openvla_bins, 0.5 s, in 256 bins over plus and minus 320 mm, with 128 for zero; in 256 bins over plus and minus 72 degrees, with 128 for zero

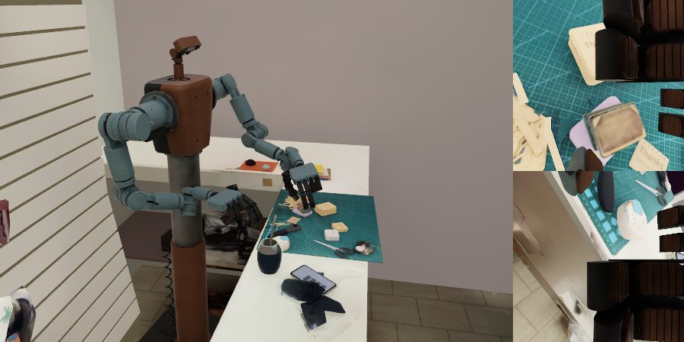R -34 182 1736, 35 85 39, -36 -26 90, 83, tips -75 -61 116, -96 -156 118, -74 -170 114, -14 -81 61, 6 -92 53. L 195 126 1968, 15 87 46, 51 33 -80, 76, tips -75 67 112, -89 153 115, -66 167 113, -12 82 61, 8 92 53. Camera 855, 0 -94 -34

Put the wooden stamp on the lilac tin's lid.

128 128 128 128 128 128 150 128 128 128 128 128 128 128 128 128 128 128 128 128 128 128 127 116 128 128 128 128 135 128 128 128 128 128 128 128 128 128 128 128 128 128 128 128
